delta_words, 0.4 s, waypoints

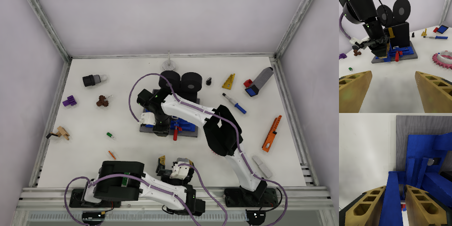R -45 908 437, 0 100 3, 12 -3 99, 31. L 3 860 283, 0 23 97, 97 23 -5, 83. Camera 966, -2 87 49, 100 2 0

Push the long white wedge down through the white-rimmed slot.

R right 31 up 54 near 12 tipnear 3 cw 9 tipright 2 open 10 L right 0 close 1
